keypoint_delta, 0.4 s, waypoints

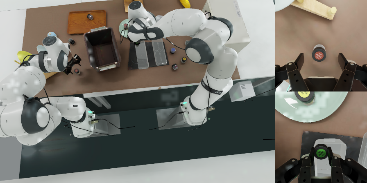R -18 1037 686, 0 100 0, 99 0 12, 34. L -452 1037 472, 0 100 0, 60 0 80, 77. Camera 1086, -1 96 28, 100 1 0

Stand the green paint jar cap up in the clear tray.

R503497499533500504466500496 L496513495502500505497500497
